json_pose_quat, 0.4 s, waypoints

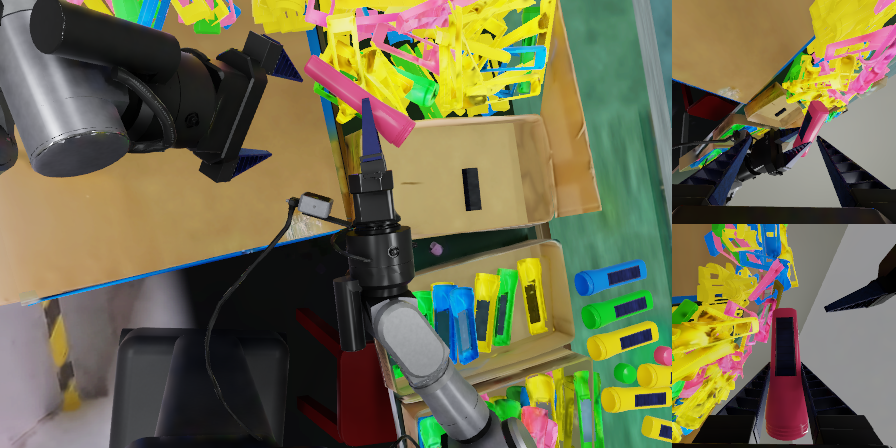R 474 -167 251, 96 27 6, -16 37 91, 42. L 444 -52 263, 19 -65 -74, 86 -25 44, 98. Camera 297 27 853, 4 -26 -96, 7 -96 27
{"right": {"position": [0.474, -0.167, 0.251], "rotation": [0.549, 0.293, 0.620, 0.478], "gripper": 0.042}, "left": {"position": [0.444, -0.052, 0.263], "rotation": [0.349, 0.783, 0.504, -0.102], "gripper": 0.098}}

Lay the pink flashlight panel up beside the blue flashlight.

{"right": {"position": [0.542, -0.398, 0.238], "rotation": [0.568, 0.537, 0.460, 0.421], "gripper": 0.025}, "left": {"rotation": [0.349, 0.784, 0.504, -0.102]}}
